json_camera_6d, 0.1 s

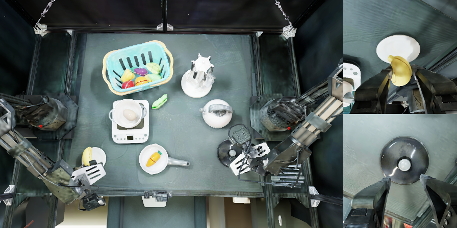R 259 161 820, -13 3 99, 87 -48 13, 50. L -316 194 813, -16 -11 98, -91 39 -10, 30. Camera 908, 1 -23 -97
{"right": {"position": [0.259, 0.161, 0.820], "rotation": [-0.483, -0.875, -0.034, 0.866, -0.483, 0.129], "gripper": 0.050}, "left": {"position": [-0.316, 0.194, 0.813], "rotation": [0.374, 0.913, 0.163, -0.914, 0.393, -0.104], "gripper": 0.030}}

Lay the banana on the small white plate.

{"right": {"position": [0.259, 0.161, 0.820], "rotation": [-0.483, -0.875, -0.034, 0.866, -0.484, 0.128], "gripper": 0.050}, "left": {"position": [-0.316, 0.197, 0.820], "rotation": [0.375, 0.913, 0.164, -0.913, 0.394, -0.105], "gripper": 0.000}}
